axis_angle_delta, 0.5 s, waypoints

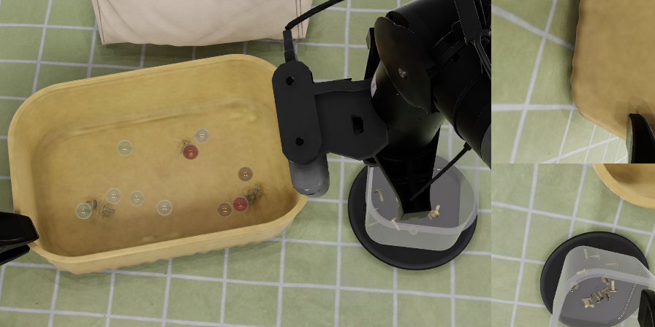R 365 -103 100, 9 5 -99, 98 17 10, 0. L 299 186 65, 40 -71 -58, 28 -50 82, 13. Camera 14 -15 865, 40 2 -91, 4 -100 -1

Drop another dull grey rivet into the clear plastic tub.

right position: 0.7 8.3 -1.4; rotation: -0.14 -0.06 0.99 34.0
left rotation: -0.31 -0.04 0.95 0.1; gripper: 1.1
